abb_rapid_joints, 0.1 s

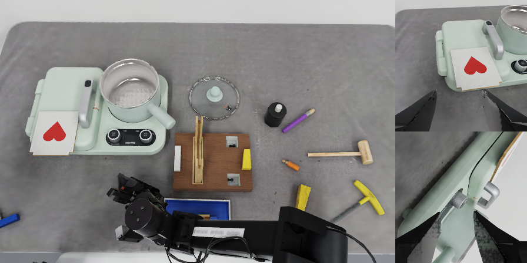R joints 74 112 62 22 32 -103, 239 166 105, 73 54 -42, 2 60 80, 33. L joints 67 62 59 -65 60 62, 223 435 232, 84 -15 -52, -15 -99 5, 44. Camera 8 12 849, 44 -2 -90, 1 -100 3
T_ROB_R: MoveAbsJ [73.6,111.9,62.5,22.4,32.1,-102.6], vmax, fine, tool0;
T_ROB_R: g_MoveTo 33.1;
T_ROB_L: MoveAbsJ [67.2,62.1,58.9,-64.7,59.7,62.1], vmax, fine, tool0;
T_ROB_L: g_MoveTo 43.6;

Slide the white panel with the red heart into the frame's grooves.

T_ROB_R: MoveAbsJ [73.6,118.1,66.0,32.1,29.5,-100.0], vmax, fine, tool0;
T_ROB_R: g_MoveTo 33.3;
T_ROB_L: MoveAbsJ [67.2,61.2,59.2,-62.9,60.8,61.9], vmax, fine, tool0;
T_ROB_L: g_MoveTo 44.0;
